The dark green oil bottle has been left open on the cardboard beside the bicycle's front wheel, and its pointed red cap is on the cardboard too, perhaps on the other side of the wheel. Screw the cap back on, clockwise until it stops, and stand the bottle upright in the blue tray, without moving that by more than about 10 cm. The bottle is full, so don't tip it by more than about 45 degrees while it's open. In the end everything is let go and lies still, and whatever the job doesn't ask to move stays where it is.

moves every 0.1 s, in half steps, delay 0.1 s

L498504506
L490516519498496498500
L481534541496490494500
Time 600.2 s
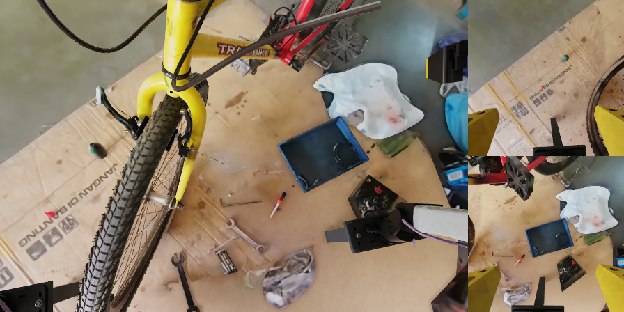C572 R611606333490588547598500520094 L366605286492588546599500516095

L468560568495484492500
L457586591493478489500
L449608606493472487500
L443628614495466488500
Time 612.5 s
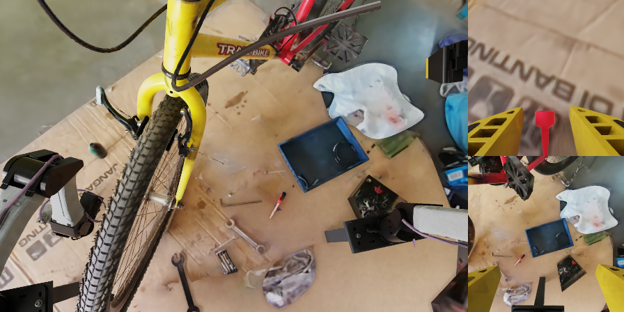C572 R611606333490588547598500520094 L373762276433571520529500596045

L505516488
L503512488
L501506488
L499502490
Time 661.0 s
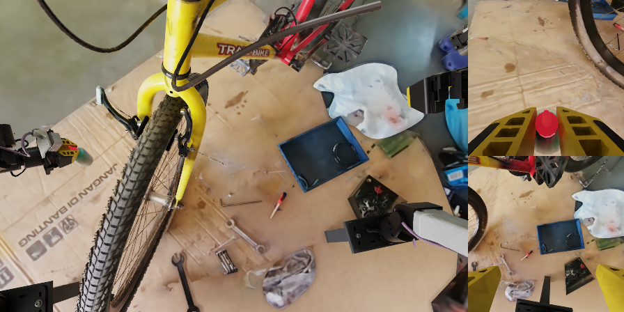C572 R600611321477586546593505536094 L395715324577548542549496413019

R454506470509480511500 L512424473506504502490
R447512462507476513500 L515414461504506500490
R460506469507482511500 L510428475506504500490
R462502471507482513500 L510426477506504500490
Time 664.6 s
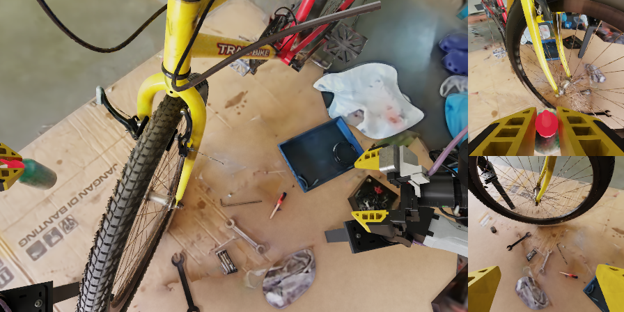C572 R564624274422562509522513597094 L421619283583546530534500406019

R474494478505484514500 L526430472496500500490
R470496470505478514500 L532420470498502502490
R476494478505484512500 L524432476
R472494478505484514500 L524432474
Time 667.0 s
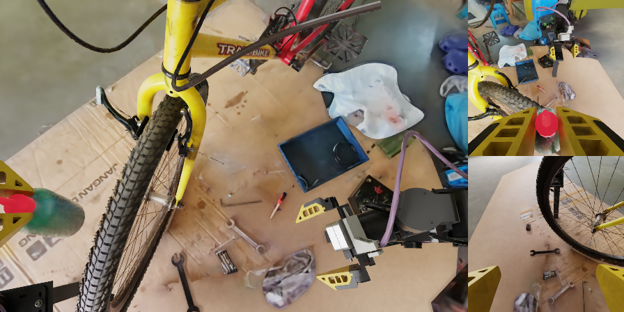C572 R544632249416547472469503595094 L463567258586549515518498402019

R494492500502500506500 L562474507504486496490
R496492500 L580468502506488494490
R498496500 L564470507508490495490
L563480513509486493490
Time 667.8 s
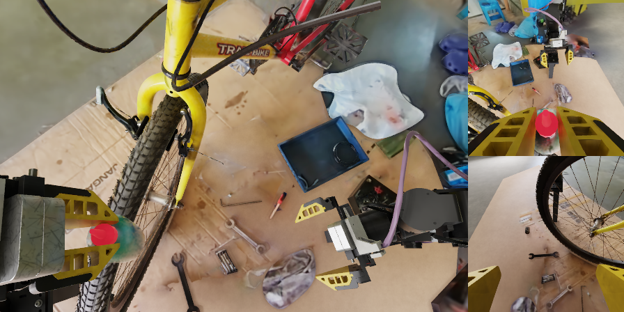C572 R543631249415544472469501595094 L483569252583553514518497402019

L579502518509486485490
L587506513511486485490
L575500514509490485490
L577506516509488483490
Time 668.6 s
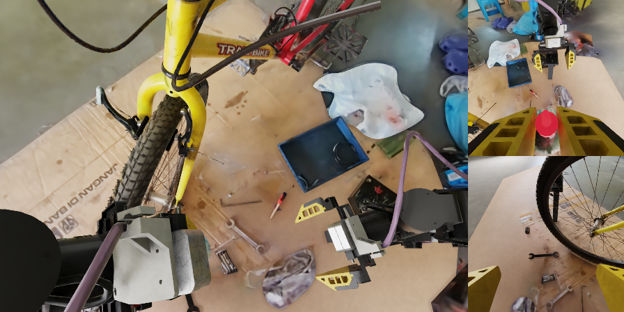C572 R543631249415544472469501595094 L501584249582555517521499402019

L573514516510488481490
L579524512510488481490
L569518510507490483490
L567520511507488483490
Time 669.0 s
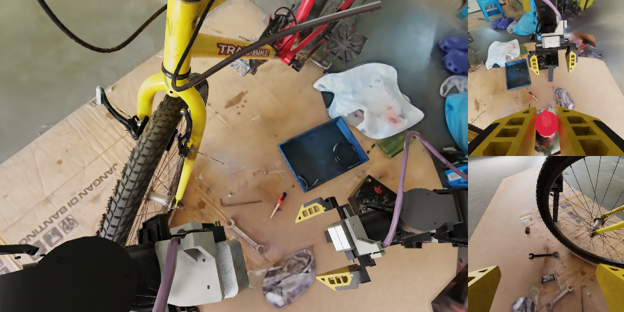C572 R543631249415544472469501595094 L509592248581555518522500402019

L567520513508488481490
L573528510508488481490
L563520509508488481490
L563524509507488483490
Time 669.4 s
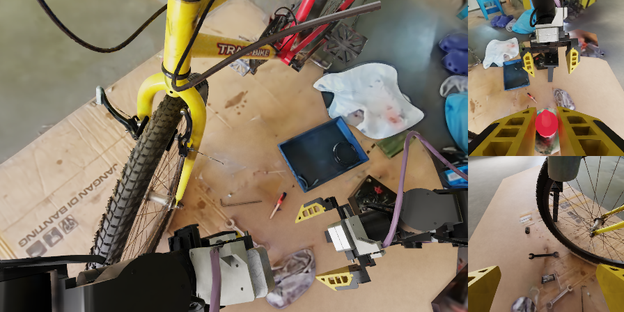C572 R543631249415544472469501595094 L516601247581555520524500403019

L563526511508488481490
L567528509508488481490
L559524511508488481490
L553520510505488482490
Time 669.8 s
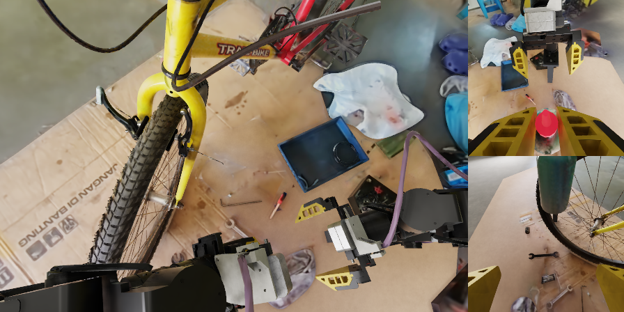C572 R543631249415544472469501595094 L523611245581555521525501403019

L547510512506488480490
L545502512506488480490
L541502511507490483490
L537502511507490485490
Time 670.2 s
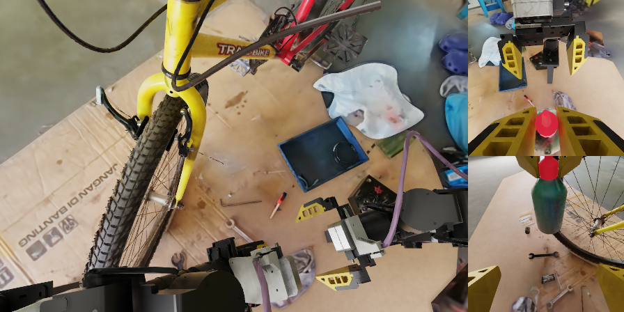C572 R543631249415544472469501595094 L527616245581554523527500404019

L533500511505490484490
L529496512505490484490
L527496510505492484490
L527496510505492486490
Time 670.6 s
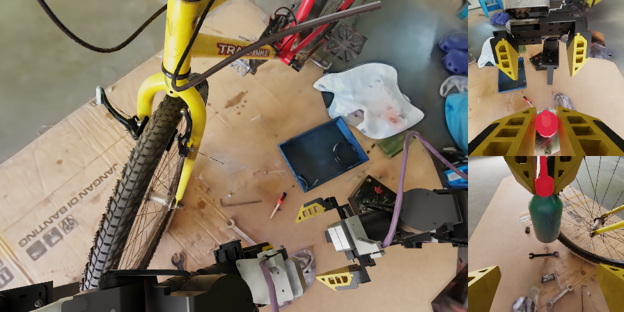C572 R543631249415544472469501595094 L529619245581553524527501404019

L529498510505492486490
L527496510505492486490
L523490512505492486490
L519484512505492486490
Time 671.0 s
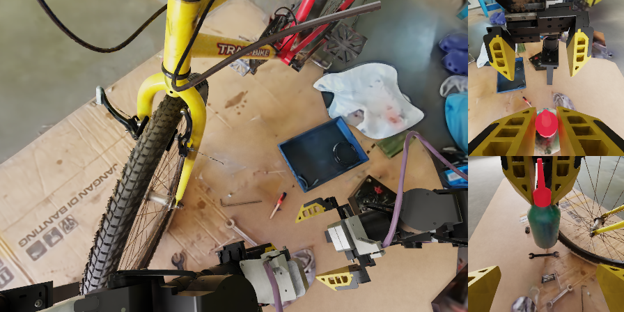C572 R543631249415544472469501595094 L530621244581553524527501404019

L517482511505492486490
L517482511505492486490
L517482511505492486490
L515484511505492488490
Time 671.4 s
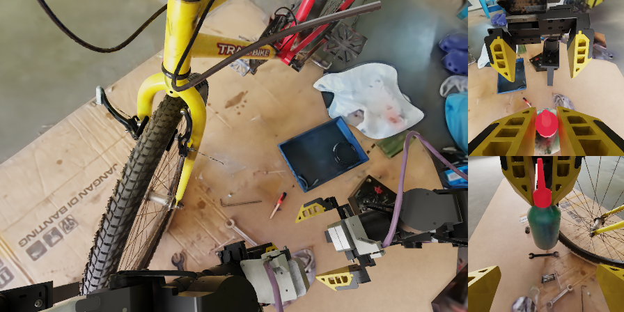C572 R543631249415544472469501595094 L531620245582551525529501404019

L511488509505494490490
L508492505502496494490
L504494502
L502496500
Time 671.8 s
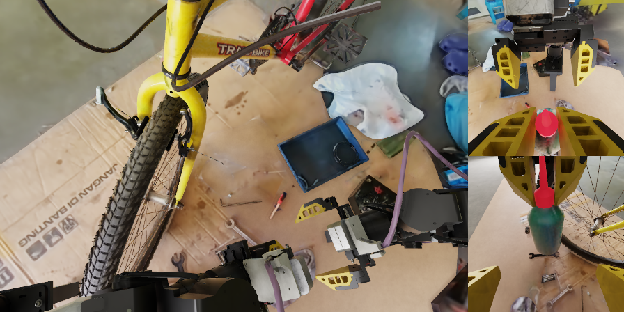C572 R543631249415544472469501595094 L532619246583548528532502405019

hold
hold
hold
R478500494502500502480
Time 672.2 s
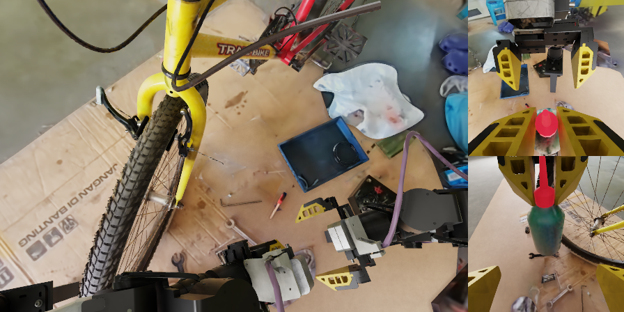C572 R543631249415544472469501595094 L532619246583547529532501405019

R457502487502500502480
R459498489502500504489
R453492490502502506500
R452478494501504510500
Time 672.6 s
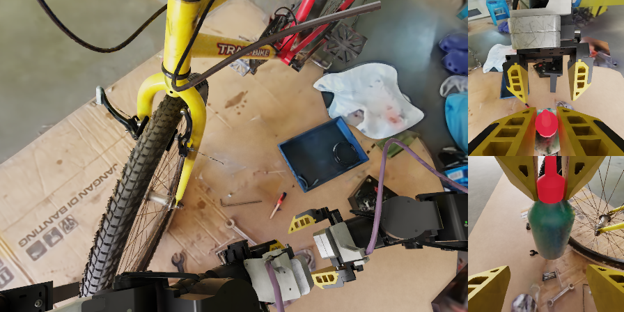C572 R539636247418550472468501595075 L532619246583547529532501405019

R454466492501504514500
R454466492499504514500
R458462495499504514500
R462462495499504514500
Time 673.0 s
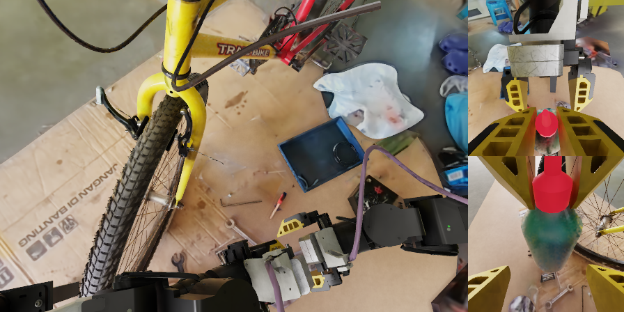C572 R534637245418550472468499595075 L532619246583547529532501405019

R466464495497502514500
R468464495497502514500
R468468495497502512500
R468468495497502512500
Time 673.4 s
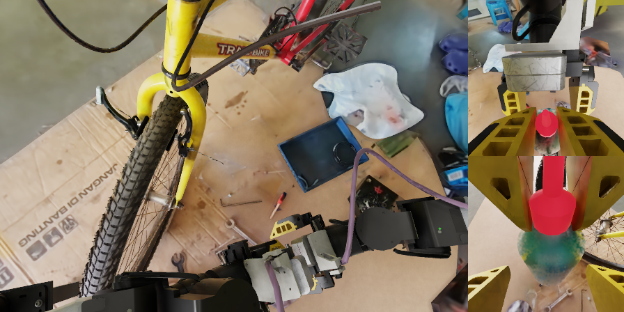C572 R531637244417549473468499595075 L532619246583547529532501405019

R470466496497502512500
R476466498497502512500
R480466498497502512500
R484466499497502510500
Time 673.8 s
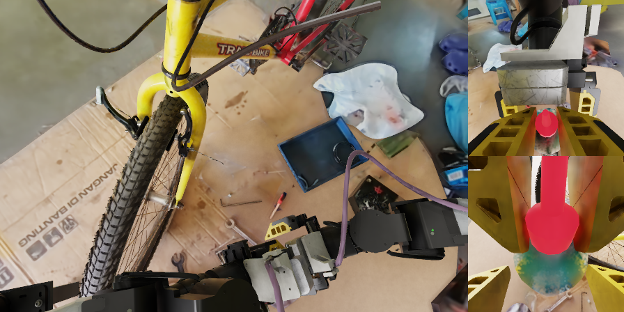C572 R529637244417548473468498595075 L532619246583548529532502405019

R486468499497502510500
R486470499497502510464
R488474499497502508464
R488476499497502508481
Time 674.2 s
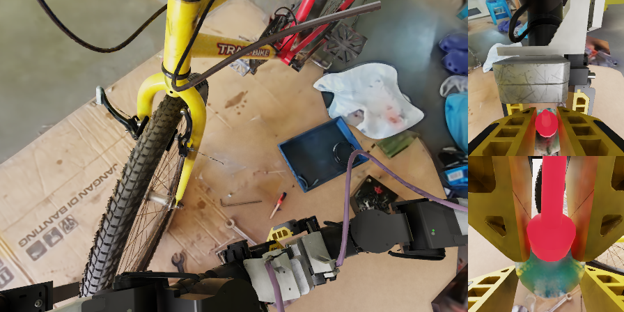C572 R529636244416548473468498595045 L532619246583548528532501405019

R490478499498502506494
R492478499497502508494 L502496500
R492478499497500508494 L502496500
R492478499499500508504
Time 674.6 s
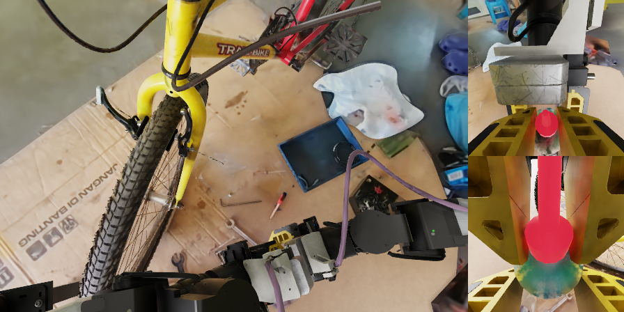C572 R528636244417548473469499595045 L532619246583548528532502405019

R492478499499500508500
R492480499499500508500
R492480499499500508500
R492482499499500508500
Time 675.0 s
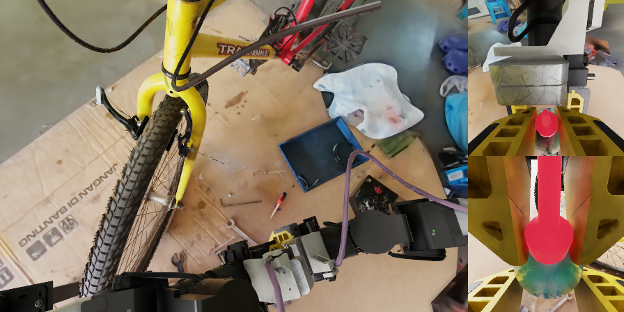C572 R528635244416548473469499595045 L532619246583548528532501405019

R492482499499500508500
R492482499499500508500
R492482499499500508500
R492482499499500508500
R492484499499500508500
R492482499499500508500
R492482499499500508500
R494484500500500506500
R494484500500500506500
R494484500500500506500
R494484500500500506500
R494484500500500506500
R494484500500500506500
R494486500500500506500
R494486500500500506500
R494486500500500506500
R494486500500500506500
R494486500500500506500
R494486500500500506500
R494486500500500506500
R494486500500500506500 L502502500500508498507
R494486500500500506500 L502502498500516498500
R494486500500500506500 L502502498500524498500
R494486500500500506500 L502502494500530498500
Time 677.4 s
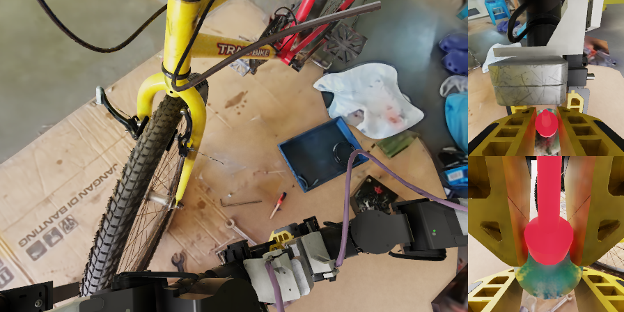C572 R528635244416548473469499595045 L532618246584548526529501404020

R494486500500500506500 L503504492500526498500
R494488498500500506500 L503502492502520498500
R494488498500498506500 L503502490502514498500
R496488498500498506500 L503502492502510498500
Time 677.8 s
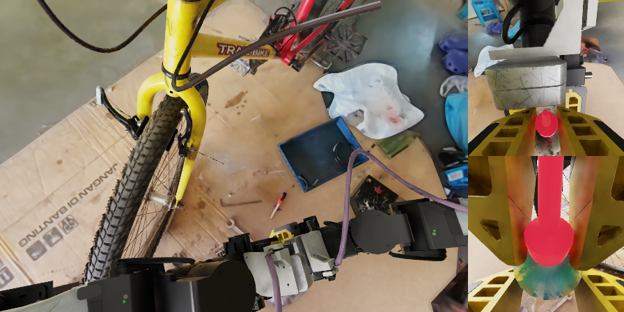C572 R528635244416548474470499595045 L532618246585548520522501402020

R496488496500498506500 L503502492500510498500
R494488498500498506500 L503502492500508498500
R494488498500498506500 L503502492500508498500
R496488498500498506500 L503504492500508498500
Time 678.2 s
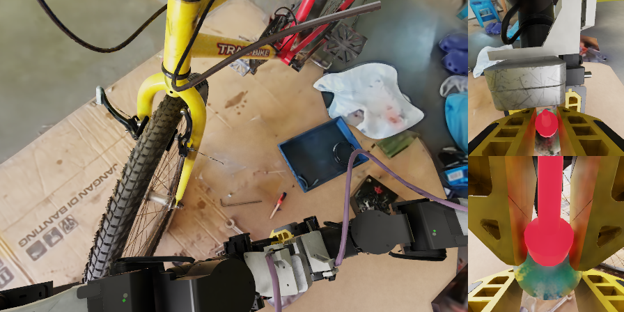C572 R528635244416548474470499595045 L532618246585548519521501402020

R494488498500498506500 L502502494500508498500
R494488498500498506500 L503502492500508498500
R496488498500498506500 L503502492500508498500
R496488498500498506500 L503502492500508498500
R496488498500498506500 L502502494500508498500
R496488498500498506500 L503502492500516498500
R496488498500498506500 L503502490500526498500
R496488498500498506500 L503502490500532498500
R496488498500498506500 L503504488502536498500
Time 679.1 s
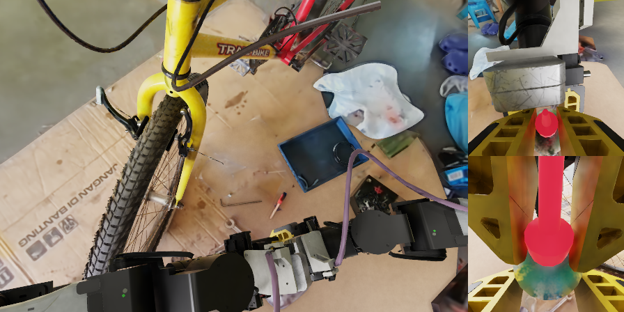C572 R528635244416548474470499595045 L532618246587548513515500401020

R496488498502498506500 L503504488502530498500
R496490498 L503504490502522498500
R498494498 L503508490502514500500
R500496498 L505510492502510500500
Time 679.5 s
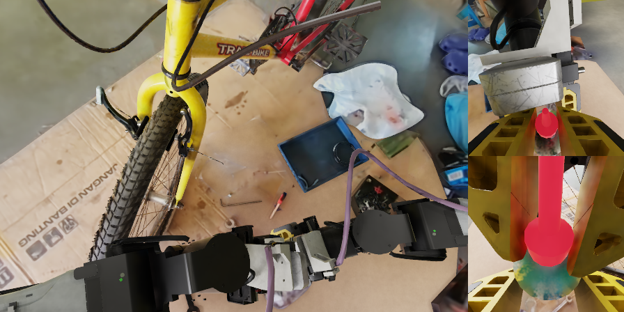C572 R527634244415546474470499595045 L532617246588547505506500400019

L504512494502506502500
L502512498
L502512498
L502512498
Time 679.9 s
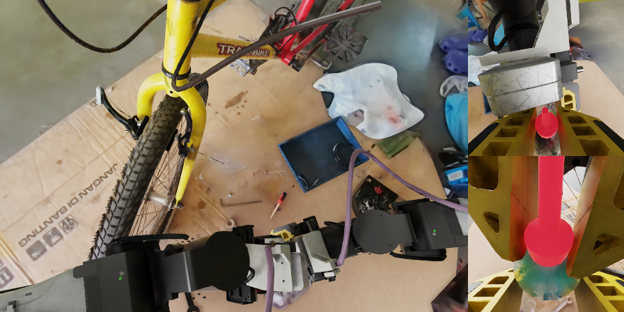C572 R527633244415545474470498595045 L532617245588547504505500400019

L502514498
L502514498
L502514498
L502514498
L502514498
L502506498502504502523
L502500498502504502523
R506512500 L480490498502500502514
R518546501503498482500 L454490500500496506500
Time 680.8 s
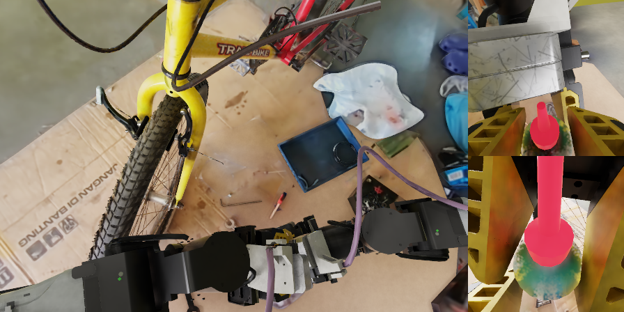C572 R525626244411537474470496595045 L533614245590544503503500400041

R520554502504498478500 L426488502499492508500
R520554502502500478500 L404472500499488508500
R520552504502500478500 L410472497499490508500
R518574522502500480500 L420472502500490506500
